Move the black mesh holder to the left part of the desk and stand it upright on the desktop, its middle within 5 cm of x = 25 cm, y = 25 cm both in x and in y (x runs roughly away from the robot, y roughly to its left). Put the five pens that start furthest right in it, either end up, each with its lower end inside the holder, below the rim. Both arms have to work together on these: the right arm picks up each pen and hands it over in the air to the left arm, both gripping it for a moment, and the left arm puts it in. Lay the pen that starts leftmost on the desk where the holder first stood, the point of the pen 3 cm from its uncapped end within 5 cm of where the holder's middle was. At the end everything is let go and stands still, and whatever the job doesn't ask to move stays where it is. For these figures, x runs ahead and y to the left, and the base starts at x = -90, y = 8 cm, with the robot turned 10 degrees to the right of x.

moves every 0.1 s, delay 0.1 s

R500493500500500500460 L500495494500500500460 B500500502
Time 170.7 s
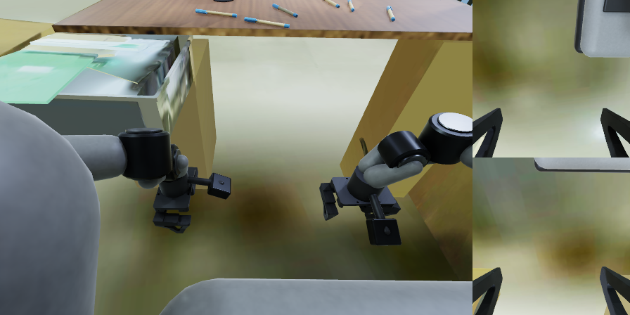C546 R562617316501600498400501499089e622549259 L470618318500600498500498400090e416528266

R500485500500500500460 L498490488500500500460
R501471501500500500460 L498475482500500500464
R502461502501500499480e501457501 L496465480500499501484
R503456503e499453500 L497457487e505461476
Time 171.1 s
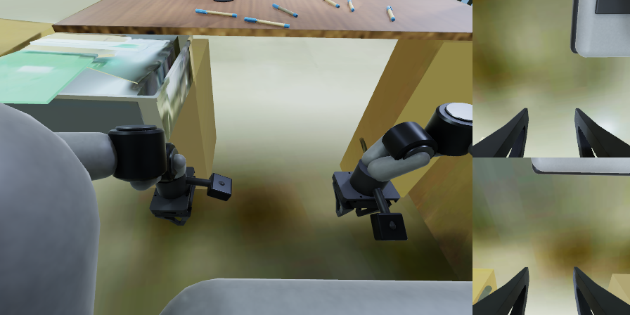C546 R561606315501600498400501498035e622541259 L472607311501600498498498400039e416521261

R502455502 L496456494e508462477
R502465503 L495461504
R502476500 L496471505
R502489499 L498488499
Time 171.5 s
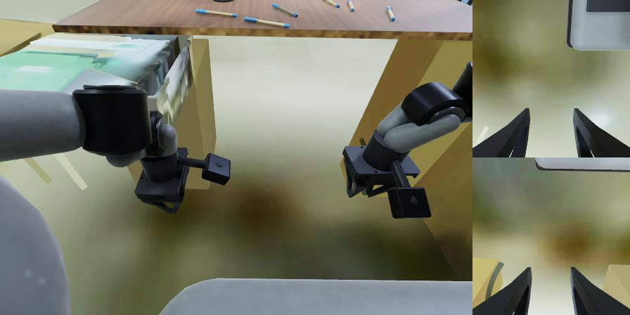C546 R561594316500600498400500499035e622530259 L470595311500600499500499400039e417512255

R502495500 L501496499
R502498500e498494500
R501498499e498494499
R502499501
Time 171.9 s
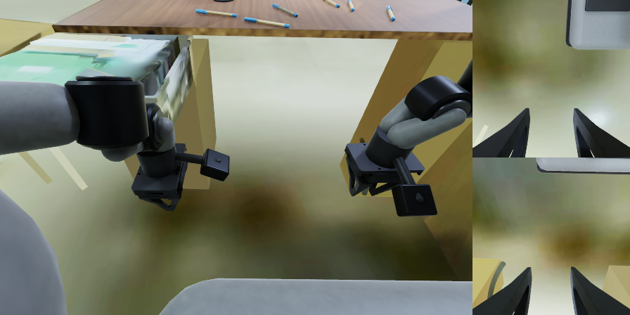C546 R561593315501600498400501498035e621529259 L470594311500600499500499400039e417511254

R502499502
hold
hold
hold
R501494500e500493500 L499492500e500493499
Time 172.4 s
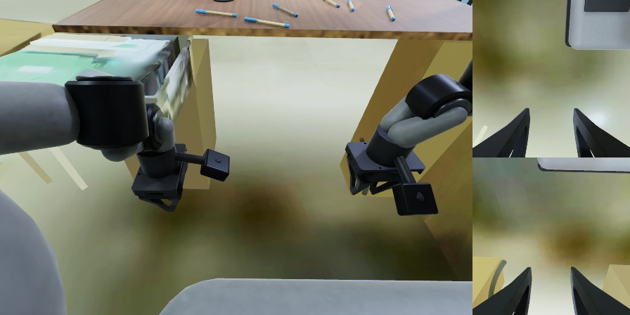C546 R561593315501600498400501498035e621527258 L470595311500600498500498400039e417510254

R500486500e500486500 L499485500e500486499
R500480502e500481500 L499482501e499481501
R500477501e501478501 L499481500e499478503
R499477501e501478501 L500480500e498477504
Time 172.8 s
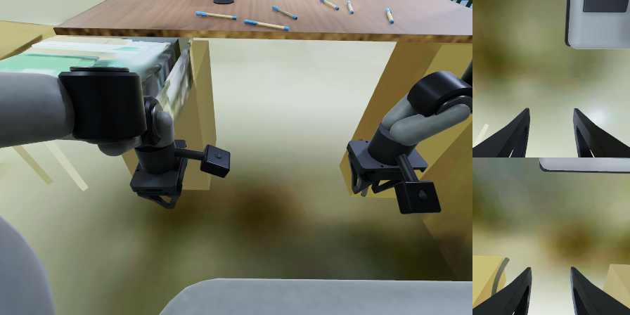C546 R561592317503600499400502499035e620527259 L470592312500600498499498400039e417510254

R499477499e502478501 L499480500e498476505
R499477499e501477501 L498479501e498476504
R499478499e502478501 L498479502e498477504
R499478498e502477501 L499480500e497476506
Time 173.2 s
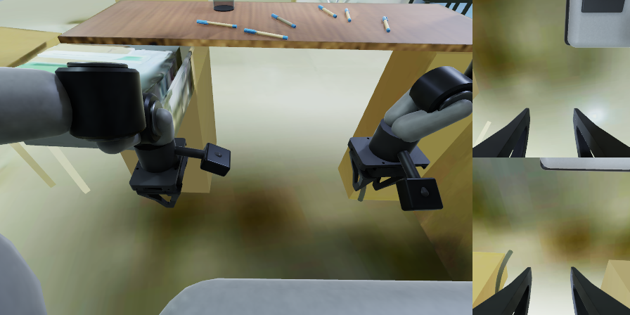C546 R562590317502600499400502499035e621525259 L471591312500600498499498400039e417508254

R499477499e501477501 L499478502e498475505
R499477500e502478501 L499479501e498476505
R499478499e502477502 L498481499e497476506
R499477500e501476501 L498479500e497475505
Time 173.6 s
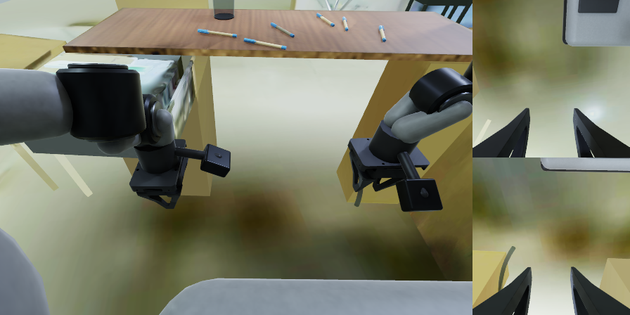C545 R566590315502600499400502499035e625525257 L475591309500600497500497400039e422508251

R499476499e501476501 L499477502e499475504
R499477501e501478501 L498479502e498476504
R499478500e502478502 L499481499e498476506
R499477499e501477501 L499479501e498476505
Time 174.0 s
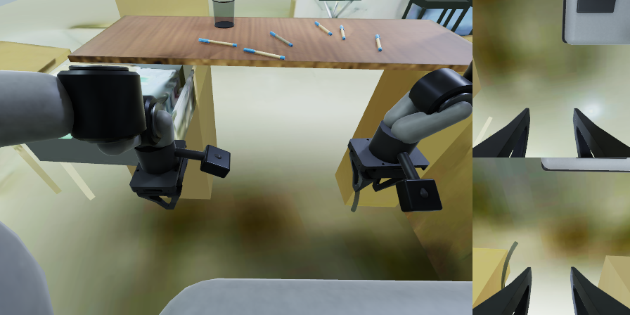C546 R561590315502600498400502500035e619525258 L469590311500600498498498400039e415508254

R499478500e501478502 L499479502e498477505
R499477500e502478502 L499480500e497476506
R499477500e501477502 L498478502e498475505
R499478500e502478502 L499479502e498476506
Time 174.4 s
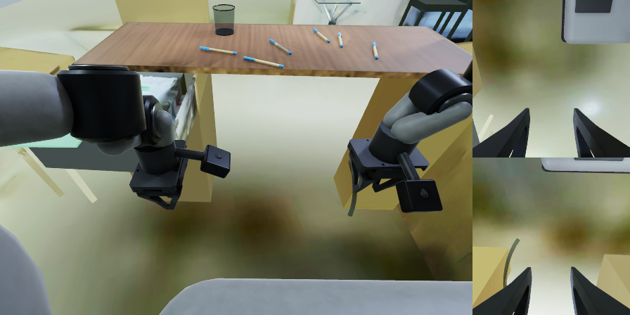C546 R562590313502600499400502498035e621525255 L471590308500600499499499400039e418508250

R499478499e502477502 L499481499e497476507
R499477500e502477501 L499479501e497475506
R499476500e501477501 L499477503e498476504
R499477500e501478501 L499479502e498477504
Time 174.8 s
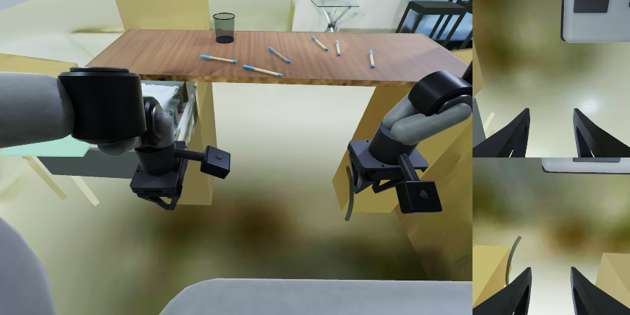C545 R559590320502600499400502498035e619524263 L468590314500600498500498400039e415507256

R500478500e502478501 L499481499e498476505
R499477499e501477501 L498478502e498475504
R499478500e501478501 L498479502e498476505
R499477499e502477502 L498480501e497476506
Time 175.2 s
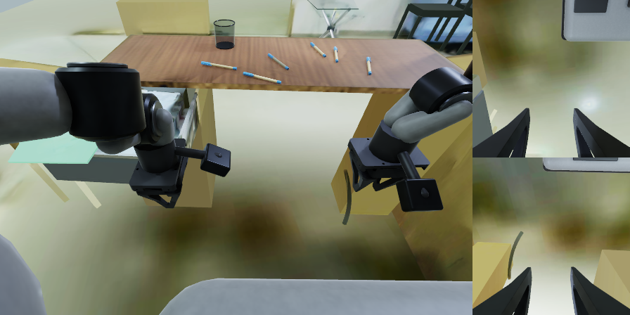C546 R566586318502600499400502498035e625521261 L475587312500600497500497400039e422504254

R499476500e501476501 L499478502e498475505
R499477500e502478502 L499479502e498476506
R499478499e502478502 L499480500e497476506
R499477500e502477502 L499479501e497476505
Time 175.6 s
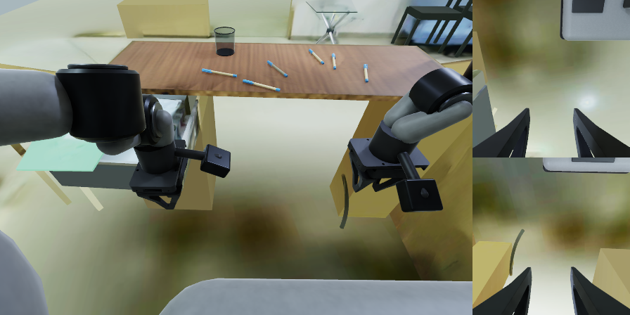C545 R563587317502600499400502500035e621522258 L472587313500600498498498400039e418505256

R499478499e502478502 L499479502e497476506
R500478500e502477502 L498480500e497475507
R500477499e502476502 L498478502e497475505
R499476500e501476501 L498477503e498475504
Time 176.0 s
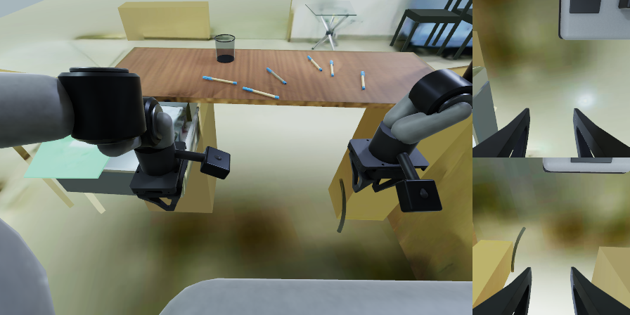C546 R561591317502600499400502498035e620526260 L469592312500600498499498400039e416509254

R499478500e501478502 L499479502e498476505
R499478499e502477502 L499480500e497476506
R499477499e501477501 L499479500e498476505
R499477500e502478502 L499480501e498476505
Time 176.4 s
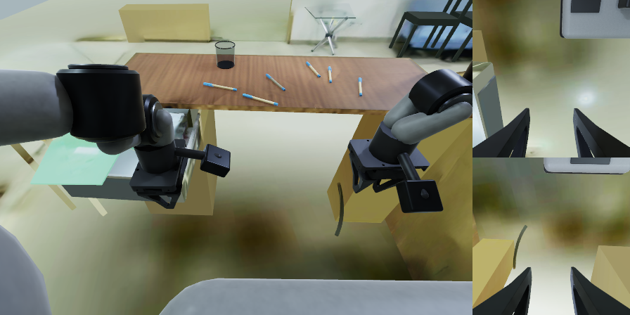C546 R565589317502600499400502499035e624524260 L474589313500600499499499400039e420507254

R499477500e502478502 L499480500e497475506
R499477499e501477502 L499479500e498475505
R498477499e501477501 L498479501e498476504
R499478500e501478501 L498479502e498477504
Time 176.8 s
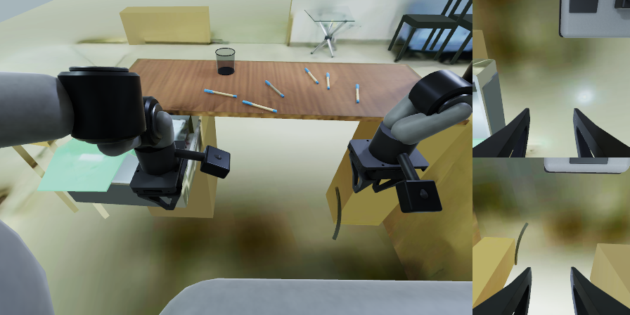C545 R562589317502600499400502499035e620524259 L470589313500600499498499400039e417507255

R499477500e501477502 L499480500e497476506
R500477500e501477501 L499478502e498476504
R499483501e502484501 L499485502e498482505
R499491500e502491502 L499493500e497489506
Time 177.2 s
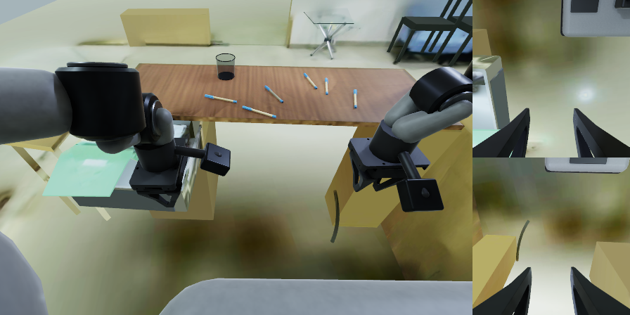C546 R563592317502600499400502499035e622528259 L472592312500600499499499400039e419511253

R499496499e502496502 L498498500e497494505
Re502498502 Le497496506
R499499499e502498502 Le497497506
Re502498502 Le497497506
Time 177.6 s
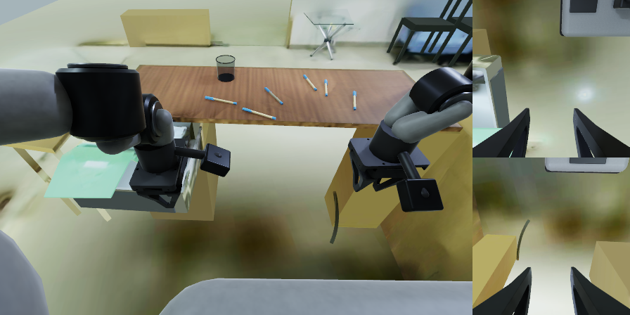C546 R563593313502600499400502498035e623528256 L472594308500600498500498400039e419511249

R499498500 Le498496506
R499498500 Le498496506
Le498496506
Le498496506
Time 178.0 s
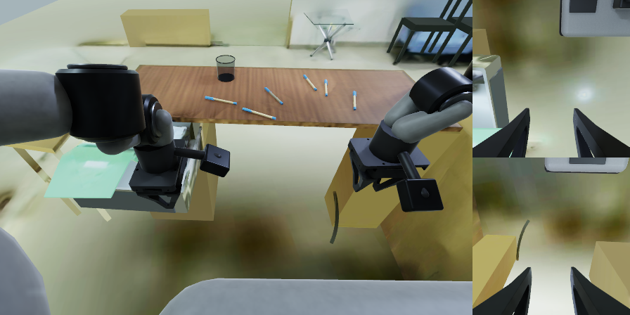C546 R563593313502600499400502498035e623528256 L472594308500600498500498400039e419511249

Le498496506
B505499500
B510498499
B515498499
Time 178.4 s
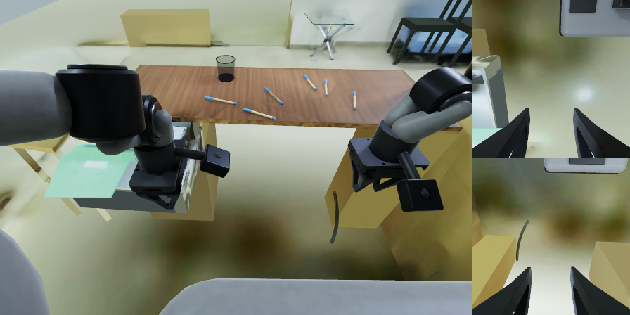C546 R563593313502600499400502498035e623528257 L472594308500600498500498400039e420511250

B518497499
B519497499
B519497499
B519497500
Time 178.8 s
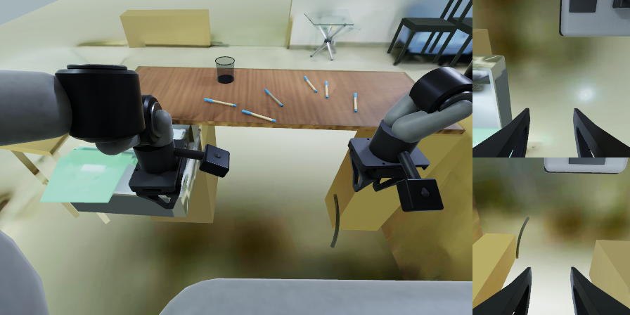C545 R563592316502600499400502498035e622527258 L472592311500600498499498400039e419510252

B519497500
B519496499
B518496499
B518496499
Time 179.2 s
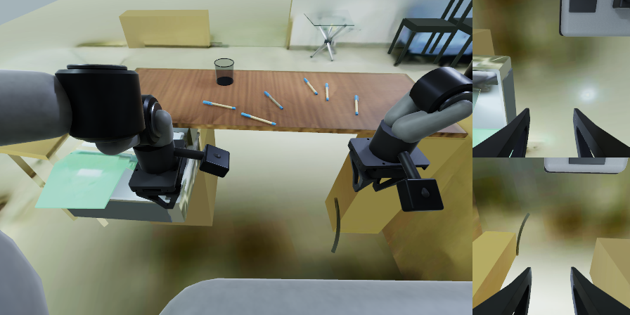C545 R562592319502600499400502498035e621527262 L470592314500600498500498400039e418510255

B518497499
B519497499
B519497499
B519497499
